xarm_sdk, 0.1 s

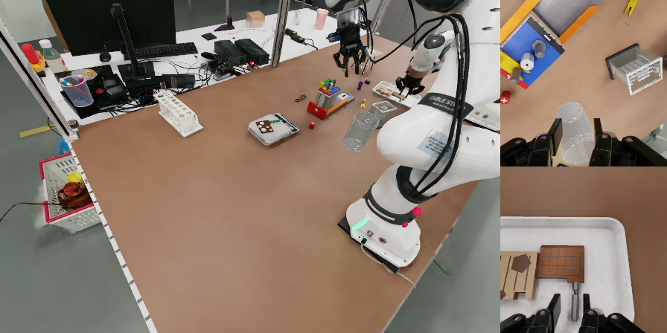R 295 -301 54, 7 -49 -87, -99 -14 0, 29. L 428 136 232, -48 -2 -88, -54 -79 30, 40. Camera 4 1103 672, 47 -47 -75, -64 -76 8
right.set_servo_cartesian([295.1, -301.2, 54.5, 179.9, -29.9, -82.2])
right.set_gripper_position(279)
left.set_servo_cartesian([427.6, 136.3, 231.5, 160.9, 21.5, -41.6])
left.set_gripper_position(378)

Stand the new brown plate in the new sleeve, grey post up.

right.set_servo_cartesian([297.0, -299.0, 36.8, 179.8, -30.1, -82.6])
right.set_gripper_position(283)
left.set_servo_cartesian([427.5, 136.3, 231.3, 160.9, 21.5, -41.5])
left.set_gripper_position(380)
